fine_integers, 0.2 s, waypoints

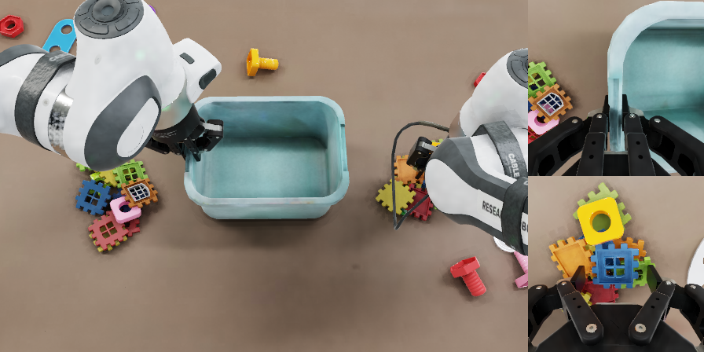R 494 -291 30, 0 0 -100, -31 -95 0, 78. L 489 130 101, 2 -12 -99, 7 -99 12, 14. Camera 150 0 856, 38 2 -93, 6 -100 1
49443,-29121,2977,31002,-4955,17,7765,48925,13015,10073,30212,1043,174,1431

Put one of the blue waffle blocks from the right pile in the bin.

49398,-29086,2907,30983,-4944,-19,7533,48955,13037,10072,30212,1049,182,12
